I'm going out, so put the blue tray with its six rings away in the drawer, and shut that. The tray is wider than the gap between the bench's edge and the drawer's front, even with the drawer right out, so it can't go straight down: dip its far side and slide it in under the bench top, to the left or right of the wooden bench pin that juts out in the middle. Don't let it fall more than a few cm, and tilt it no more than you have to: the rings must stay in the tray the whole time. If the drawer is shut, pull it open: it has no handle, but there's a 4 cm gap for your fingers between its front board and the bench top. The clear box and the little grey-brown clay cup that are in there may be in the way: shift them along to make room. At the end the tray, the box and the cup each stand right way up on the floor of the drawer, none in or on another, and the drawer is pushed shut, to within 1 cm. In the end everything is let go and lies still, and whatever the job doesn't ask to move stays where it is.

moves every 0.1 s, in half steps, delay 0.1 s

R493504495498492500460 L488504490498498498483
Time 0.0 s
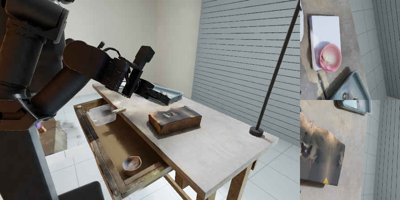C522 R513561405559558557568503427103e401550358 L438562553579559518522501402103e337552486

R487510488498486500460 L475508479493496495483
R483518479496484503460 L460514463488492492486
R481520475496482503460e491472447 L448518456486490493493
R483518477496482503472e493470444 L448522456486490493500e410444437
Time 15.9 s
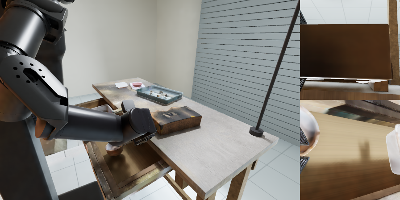C522 R464615406457572555584510553016e435526325 L382623487583521552517402512073e309532474

R468498541e479516508 L493504495
R470496543 L493504495
R466500552 L493504495
R456496564 L493504495
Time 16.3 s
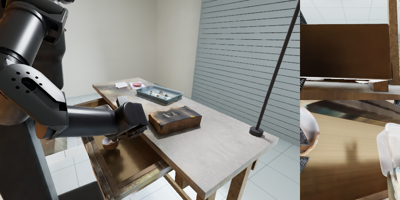C522 R458615414456572554584511553016e432529327 L382623487583521552517402512073e309532474

R470496545 L493504495
R472496544 L493504495
R468498553 L493504495
R458494566 L493504495
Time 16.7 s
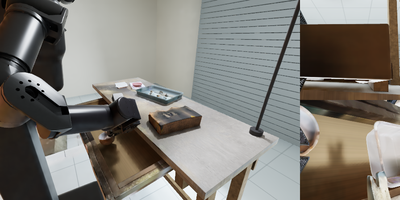C522 R450615426456572554584511553016e429532330 L382623487583521552517402512073e309532474

R473496546 L493504495
R474496542 L493504495
R474498544 L493504495
R471494547 L493504495
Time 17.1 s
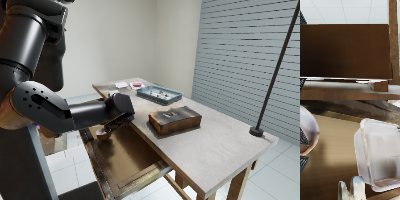C522 R444615435456572554584511554016e427537333 L382623487583521552517402512073e309532474

R479496539 L493504495
R484498530 L493504495
R490498520 L493504495
R495504513 L493504495
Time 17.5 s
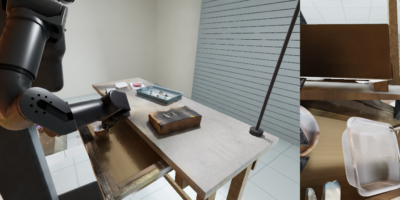C522 R439615441456571555584511554016e426540337 L382623487583521552517402512073e309532474

R496510511 L493504495
R496512509 L493504495
R497510507 L493504495
R499510506 L493504495
